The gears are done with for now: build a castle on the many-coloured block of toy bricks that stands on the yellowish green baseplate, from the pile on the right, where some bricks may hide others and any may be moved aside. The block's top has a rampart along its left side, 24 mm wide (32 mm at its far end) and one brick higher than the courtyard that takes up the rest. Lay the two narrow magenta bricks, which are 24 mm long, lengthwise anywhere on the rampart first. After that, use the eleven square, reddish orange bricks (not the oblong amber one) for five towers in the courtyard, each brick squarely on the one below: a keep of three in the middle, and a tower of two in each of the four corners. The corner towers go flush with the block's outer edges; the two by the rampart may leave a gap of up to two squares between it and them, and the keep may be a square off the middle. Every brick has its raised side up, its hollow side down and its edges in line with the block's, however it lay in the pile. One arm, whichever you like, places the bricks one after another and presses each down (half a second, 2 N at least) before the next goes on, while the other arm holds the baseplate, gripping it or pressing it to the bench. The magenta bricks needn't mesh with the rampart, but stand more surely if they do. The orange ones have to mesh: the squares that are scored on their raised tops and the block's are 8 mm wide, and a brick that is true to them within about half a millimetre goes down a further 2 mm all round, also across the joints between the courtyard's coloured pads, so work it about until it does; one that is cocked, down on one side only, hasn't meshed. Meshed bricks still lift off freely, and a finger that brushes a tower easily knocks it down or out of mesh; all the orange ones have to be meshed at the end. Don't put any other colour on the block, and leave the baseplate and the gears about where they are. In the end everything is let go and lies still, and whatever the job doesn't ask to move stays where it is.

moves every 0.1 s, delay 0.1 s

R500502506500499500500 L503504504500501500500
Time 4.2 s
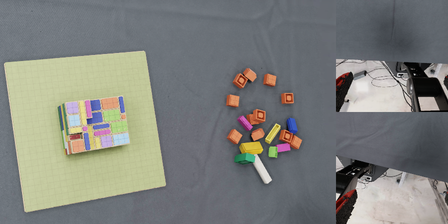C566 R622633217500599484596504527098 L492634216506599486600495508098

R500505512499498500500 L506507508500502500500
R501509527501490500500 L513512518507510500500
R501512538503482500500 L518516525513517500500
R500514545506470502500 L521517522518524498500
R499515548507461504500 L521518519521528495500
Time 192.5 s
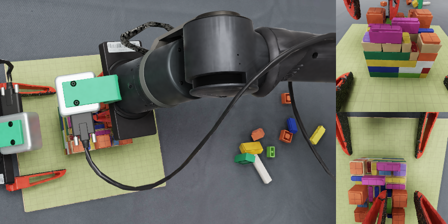C566 R547658270479598496483500598030 L536671261593534514515500401098

R513485505501502499500 L498507498
R525485506501503498500 L498507498
R547494511501511494500 L498507498
R563503516501519490500 L498507498
R575509517498529485500 L498507498
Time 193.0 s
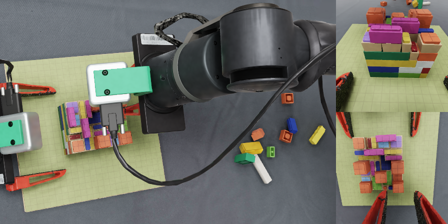C566 R557653272483599499492500600030 L536671261593534514515500401098

R579512516496537481500 L498507498
R577514514494536481500 L498507498
R575516512492533484500 L498507498
R565518511494523489500 L498507498
R557520509497513493500 L498507498
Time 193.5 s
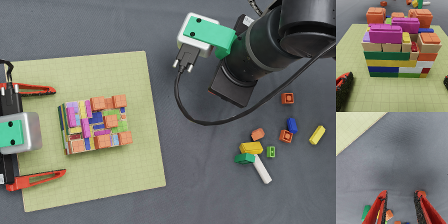C566 R592659280510599493547501588030 L536671261593534514515500401098

R535518506499506497500 L498507498
R519515504 L498507498
R507508503 L498507498
R502503501 L498507498
L498507498
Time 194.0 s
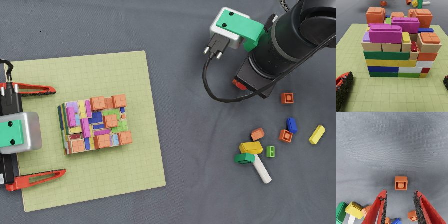C566 R605665283514598490555500583030 L536671261593534514515500401098

L498507498
L498507498
L498507498
L498507498
L498507498
L498507498
L498507498
L498507498
L498506498
L498507498
R500508497 L498507498
R500515495499499499500 L498507498
R500517494 L498507498
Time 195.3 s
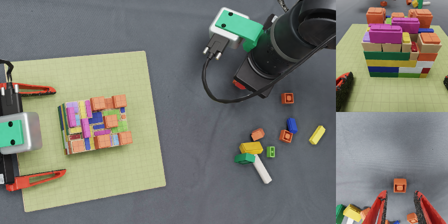C566 R605667283514599491555500584030 L536671261593534514515500401098

R500514497499500500500 L498507498
R499509499501500501500 L498507498
R500505500 L498507498
R500503500 L498507498
R500502501 L498507498
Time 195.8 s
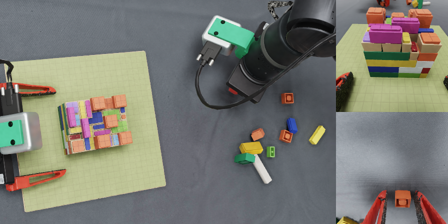C566 R606672282514599491555500584030 L536671261593534514515500401098

L498507498
L498507498
R500500500500500500470 L498507498
R500500500500500500470 L498507498
R499500500500500500484 L498507498
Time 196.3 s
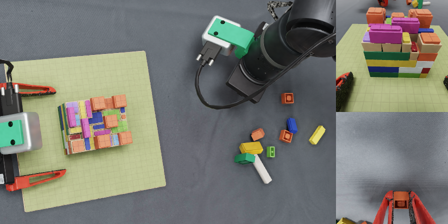C566 R606672282514599491555500584015 L536671261593534514515500401098

R500500500500500500487 L498507498
R500500500500500500487 L498507498
R500500500500500500487 L498507498
R500497500 L498507498
R499494501 L498506498
R501492500 L498507498
R502492500500501499490 L498507498
R502494500 L498506498
R502497500 L498506498
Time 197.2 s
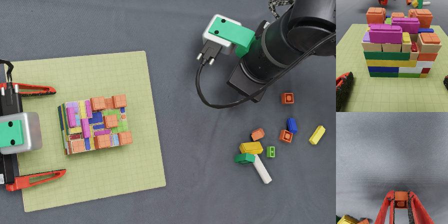C566 R606671282514599491555500584014 L536671261593534514515500401098

R501498499 L498507498
R501498499 L498507498
R501498499 L498506498
R501498499 L498507498
R501499499 L498507498
R501499500 L498507498
L498507498
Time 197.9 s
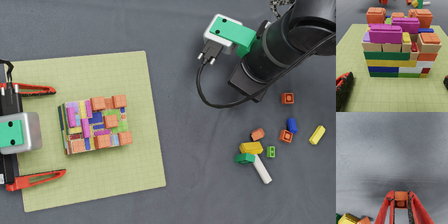C566 R606670282515598491555500584014 L536671261593534514515500401098

L498507498
L498507498
L498507498
L498507498
R500493499 L498507498
R498486499 L498506498
R486491488503495506490 L498507498
R475501476506490511490 L498507498
R470507466509482522490 L498507498
R468508463511476532490 L498507498
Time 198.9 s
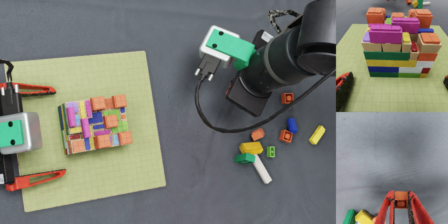C566 R598667277503600498545500589014 L536671261593534514515500401098

R478505465510476537490 L498507498
R484505468507477538490 L498506498
R488504471503478538490 L498507498
R487504474499479538490 L498507498
R483504477494480538490 L498507498
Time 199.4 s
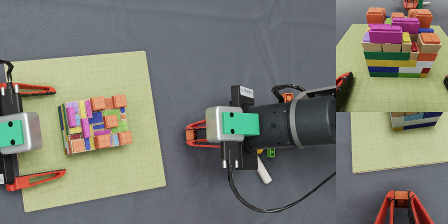C566 R582667260437577494493502600014 L536671261593534514515500401098

R477503477491479538490 L498507498
R469503478491483531490 L498507498
R464504478490486522490 L498507498
R471506481495490512490 L498507498
R479511491499495505490 L498507498
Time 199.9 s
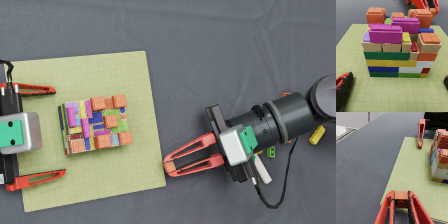C566 R572667250414534463461502592014 L536671261593534514515500401098

R489510496 L498507498
R494509500 L498507498
R495506499 L498507498
R496504498500500501490 L498506498
R497503499 L498506498
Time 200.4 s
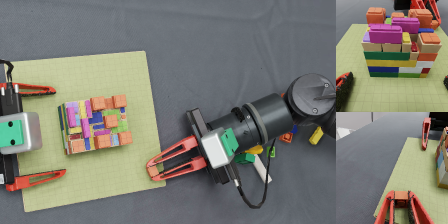C566 R569670249414531461459501591014 L536671261593534514515500401098

R497502500 L498507498
R497501499501500500521 L498507498
R497501499501500500520 L498507498
R498501499500500500515 L498507498
R498501499 L498507498
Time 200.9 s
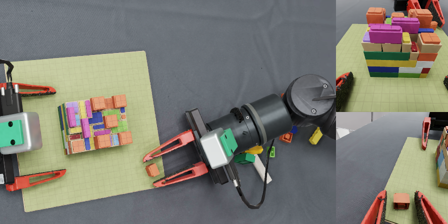C566 R569671249413531461459501591032 L536671261593534514515500401098

R498501499 L498507498
R498501500 L498506498
L498506498
R500494506504500495508 L498507498
R501488513508500490508 L498507498
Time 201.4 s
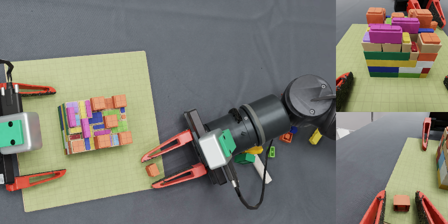C566 R568671248414533461459502591035 L536671261593534514515500401098

R501483514514500480500 L498507498
R504487514518502469500 L498507498
R502488506520500464500 L498507498
R501491500520497461500 L498507498
R498494496519496461500 L498506498
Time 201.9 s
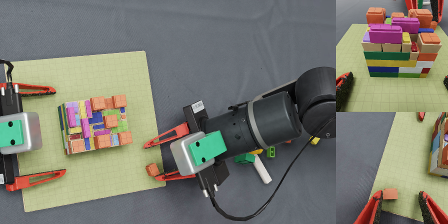C566 R570669252443579477463501593040 L536671261593534514515500401098

R491494494517495463500 L498506498
R489493493512496472500 L498507498
R487493492508496480500 L498507498
R492499494504498490500 L498507498
R493505496501498499500 L498507498
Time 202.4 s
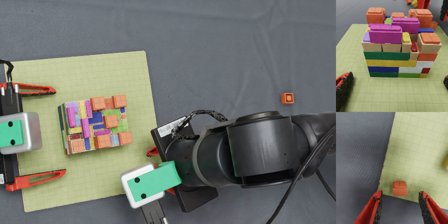C566 R570668250493600497460500592040 L536671261593534514515500401098

R498505498 L498506498
R501503499 L498507498
L498507498
L498506498
L498507498
L498507498
L498507498
L498507498
L498506498
L498507498
L498507498
L498507498
L498506498
R502504501500500500489 L498507498
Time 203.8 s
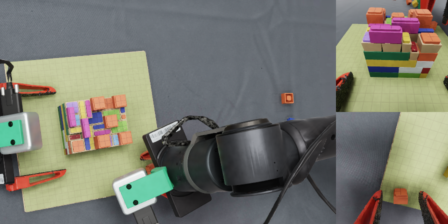C566 R569669249493600497459500591040 L536671261593534514515500401098

R504508501499500500489 L498507498
R504507500499501499494 L498507498
R502504500 L498507498
R500502500500500500500 L498507498
R498502500501499501500 L498506498
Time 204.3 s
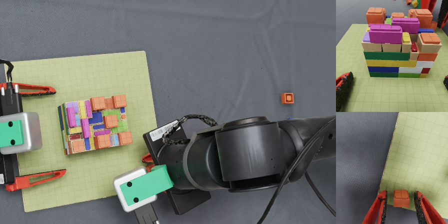C566 R570671249493600497459501591030 L536671261593534514515500401098

R499501500501499500470 L498507498
R499500499500500500470 L498507498
R499500499500500500484 L498507498
R499500499500500500486 L498507498
R499500499500500500486 L498507498
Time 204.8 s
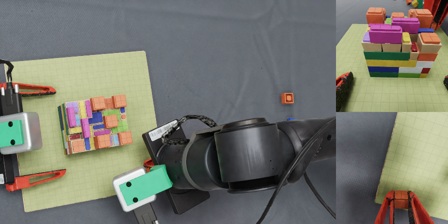C566 R570672250493600497459500591014 L536671261593534514515500401098

R500500499500500500486 L498507498
R500497501 L498507498
R501494503500501499490 L498507498
R501493501 L498507498
R500492500 L498506498
R500494499497500505490 L498507498
R500495500495499511490 L498507498
R505501499489501523490 L498507498
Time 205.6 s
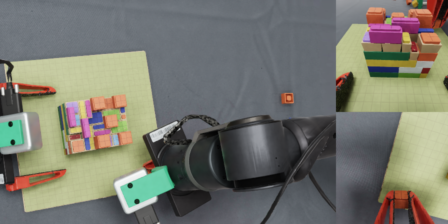C566 R568669248488599494459501591014 L536671261593534514515500401098

R508507495483503533490 L498507498
R516510498480506537490 L498507498
R516511497478507539490 L498507498
R514509502479507537490 L498507498
R511507505481506534490 L498507498
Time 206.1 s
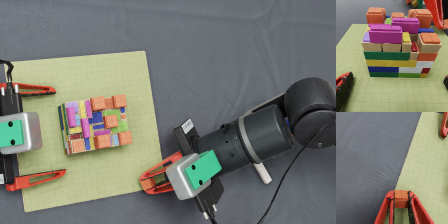C566 R568669245432564465455501589014 L536671261593534514515500401098

R505504509487505523490 L498507498
R500504508493503512490 L498507498
R495500504498500507490 L498507498
R496501502 L498506498
R498502502 L498507498
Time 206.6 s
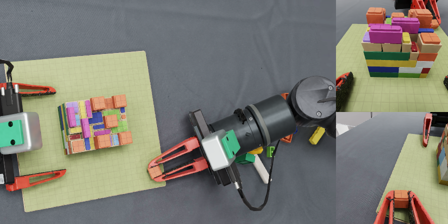C566 R570671249414535462459501591014 L536671261593534514515500401098

R498501501 L498507498
R498499500500499500520 L498507498
R498499500500499500520 L498507498
R498499500500499500515 L498506498
L498507498
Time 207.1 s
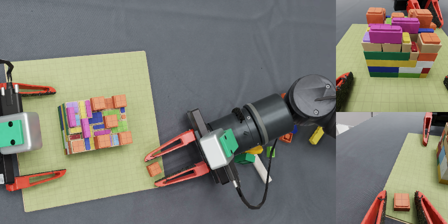C566 R570671249415534461459501591032 L536671261593534514515500401098

L498507498
L498507498
L498507498
R501494508505500494515 L498507498
R501487515509500488515 L498506498
R502483516516501476508 L498507498
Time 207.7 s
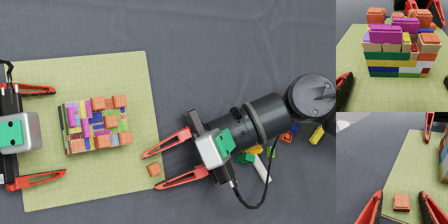C566 R569671249418541461458502591043 L536671261593534514515500401098

R505486512521502464500 L498507498
R503487504523499460500 L498507498
R500491498521498458500 L498507498
R493492493516496467500 L498507498
R487493488511494476500 L498507498
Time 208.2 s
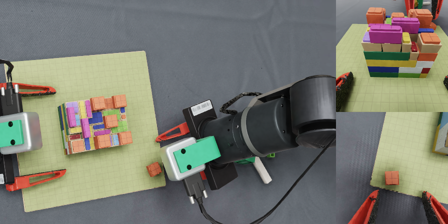C566 R574669253466593486464500593047 L536671261593534514515500401098

R490501491505497488500 L498507498
R490506494501497499500 L498507498
R497506497 L498507498
R500502498 L498507498
L498507498
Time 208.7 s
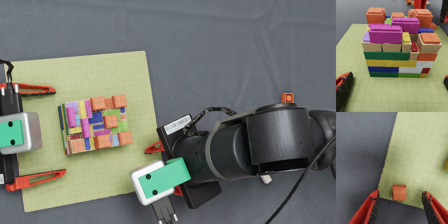C566 R571669250482598492460500592047 L536671261593534514515500401098

L498507498
L498507498
L498507498
L498507498
L498507498
L498506498
L498507498
L498507498
L498507498
L498507498
R500503499500499500482 L498507498
R500506498499499500482 L498506498
R499506498499500500490 L498506498
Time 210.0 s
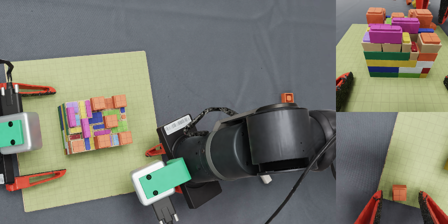C566 R571670250481598491459500591036 L536671261593534514515500401098

R499505499 L498507498
R498503500 L498507498
R498502501 L498506498
R499501501501500500470 L498507498
R499501500501500500470 L498507498
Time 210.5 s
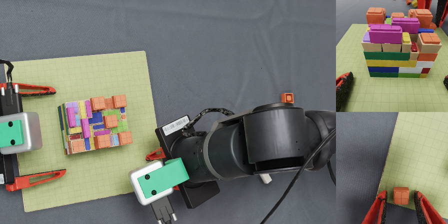C566 R571672250481598491459500591023 L536671261593534514515500401098

R499501499500500500484 L498506498
R499501500500500500487 L498507498
R499501499500500500487 L498507498
R499500499500500500487 L498507498
R500497500 L498507498
R500495501 L498507498
R501493501 L498506498
R501492499499501499490 L498507498
R499482508501501499490 L498507498
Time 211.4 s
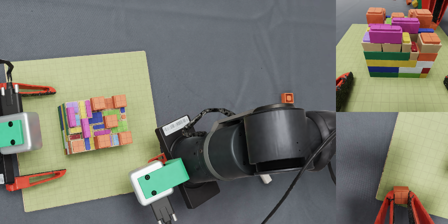C566 R571671250481598491459501591014 L536671261593534514515500401098

R497473517504501500490 L498507498
R487461525504507501490 L498507498
R480455528502514501490 L498507498
R472464528501515501490 L498506498
R468477526500515501490 L498507498
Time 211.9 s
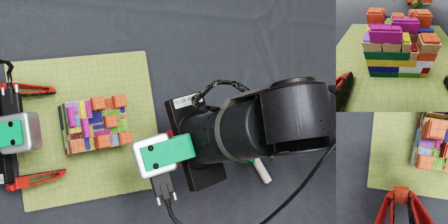C566 R566657258480598495474499596014 L536671261593534514515500401098

R470497514499508501490 L498507498
R474509504499501501490 L498507498
R483510501 L498507498
R488505501500499500490 L498507498
R493502503 L498506498
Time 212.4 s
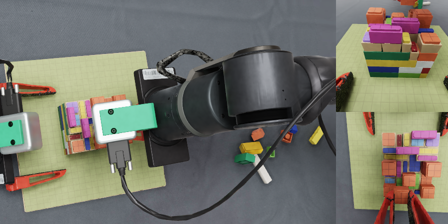C566 R556657263479598496484500599014 L536671261593534514515500401098

R495502503 L498507498
R497502502 L498507498
R498502502 L498507498
R499501502 L498507498
R499500501 L498507498
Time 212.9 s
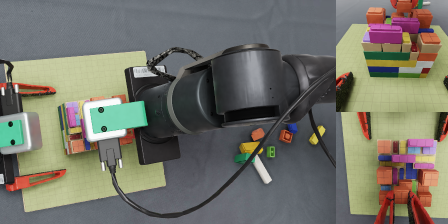C566 R554658263479598497484500599014 L536671261593534514515500401098

R499500501 L498507498
L498507498
L498506498
L498507498
L498507498
L498507498
L498507498
L498507498
L498507498
L498507498
L498507498
L498507498
L498507498
R500501501 L498507498
R500502502 L498507498
R499502502 L498507498
R498501501 L498507498
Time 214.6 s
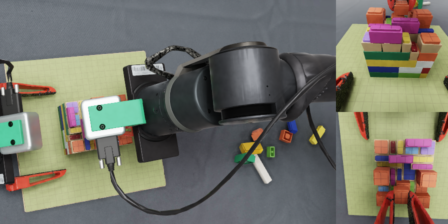C566 R554659264480598497483500599014 L536671261593534514515500401098

R498501500 L498507498
R499501500 L498507498
L498507498
R499501501 L498507498
R498501501 L498507498
R498501501 L498507498
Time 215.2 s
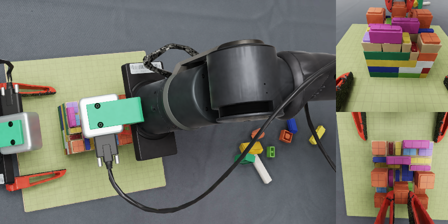C566 R553659265480598497483500599014 L536671261593534514515500401098

R498501501 L498507498
R498501502 L498507498
R499503501 L498507498
R500504501 L498507498
R501505501 L498506498
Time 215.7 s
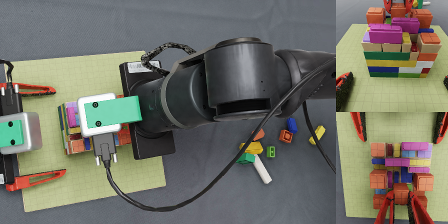C566 R553659265480598496483500599014 L536671261593534514515500401098

R502507500 L498507498
R502507500 L498507498
R501506500 L498506498
R501506500 L498507498
R501505500 L498507498
R500505500 L498507498
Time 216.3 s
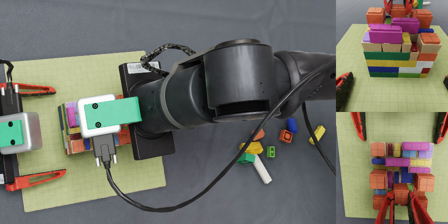C566 R553659265480598497482500598014 L536671261593534514515500401098

R500505500 L498507498
R500505500 L498507498
R501505500 L498507498
R501505500 L498507498
R500505500 L498507498
R500505500 L498507498
R500505500 L498506498
R501505500 L498507498
R500501500 L498507498
R499498500 L498507498
R499498500500501500517 L498507498
R500498500500500500517 L498507498
R501499500500500500513 L498507498
L498507498
L498507498
R500498501 L498507498
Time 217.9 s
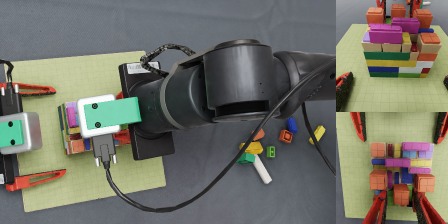C566 R553659265480598497483500598030 L536671261593534514515500401098

R500498501 L498507498
R501496501 L498507498
R501494502 L498507498
R502490503 L498507498
R502487504501501499500 L498507498
R511486504501499499500 L498507498
R520485502501497499500 L498507498
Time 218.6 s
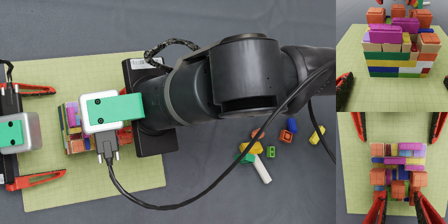C566 R553656265479598497483500598030 L536671261593534514515500401098

R542493502501490495500 L498507498
R558500502502482491500 L498507498
R568507502504473486500 L498507498
R570511501506465484500 L498507498
R564513499510462486500 L498507498
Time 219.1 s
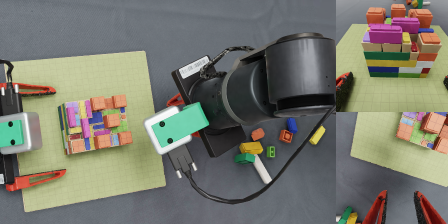C566 R575654267495600498448499585030 L536671261593534514515500401098

R561513497511461489500 L498507498
R563513496513460490500 L498507498
R566513497516461490500 L498507498
R570513498516466493500 L498506498
R573513500514470495500 L498507498
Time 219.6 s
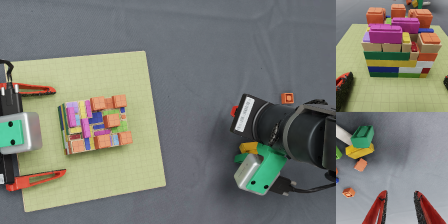C566 R602659269503596528402497521030 L536671261593534514515500401098

R571513504510482496500 L498507498
R565513506506493498500 L498507498
R538511510504498499500 L498507498
R520509512502502498500 L498507498
R503505507 L498506498
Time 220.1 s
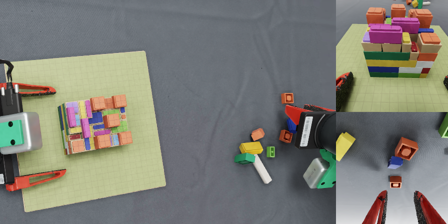C566 R627665273497591542400499495030 L536671261593534514515500401098

R498502503 L498507498
R498501500 L498507498
L498507498
L498507498
L498506498
L498507498
L498507498
L498507498
L498507498
L498507498
L498507498
L498507498
R500506501 L498507498
R500513502 L498506498
R499515503 L498507498
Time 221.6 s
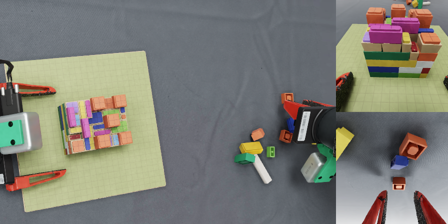C566 R627667275498590543400500495030 L536671261593534514515500401098

R499514504 L498507498
R499509505 L498507498
R499506504 L498507498
R499503502 L498507498
R499502501 L498507498
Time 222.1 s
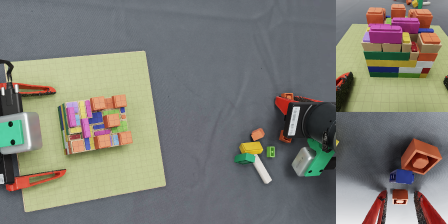C566 R627672277498591542400500495030 L536671261593534514515500401098

R499501501 L498506498
L498507498
R499500501500500500470 L498507498
R500499501500500500470 L498507498
R500499501500500500484 L498507498
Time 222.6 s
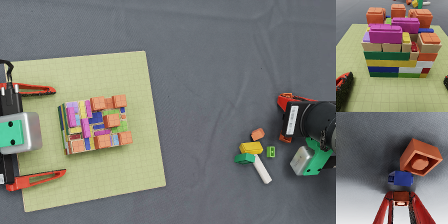C566 R627672277498591542400500495015 L536671261593534514515500401098

R500500500500500500487 L498507498
R500500500500500500487 L498507498
R500500500500500500487 L498507498
R501497501 L498507498
R502495502501501500490 L498507498
R502494499 L498507498
R502494497 L498507498
R503495498 L498507498
